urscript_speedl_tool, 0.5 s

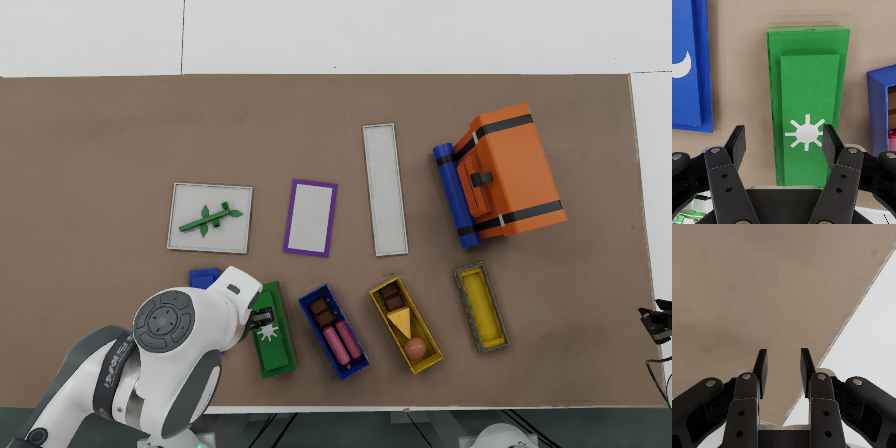R 592 707 -74, 12 99 8, 87 -14 47, 32. L -184 763 -110, 4 99 -15, 97 -1 23, 64. Camera 870, -1 99 12, 100 1 0

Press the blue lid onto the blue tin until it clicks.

speedl(in_tool([0.000, 0.000, 0.000, 0.00, 0.00, 0.00]), a=5) # right
rq_move(162) # right
speedl(in_tool([0.044, -0.113, 0.031, 0.03, 0.15, 0.13]), a=5) # left
rq_move(68) # left
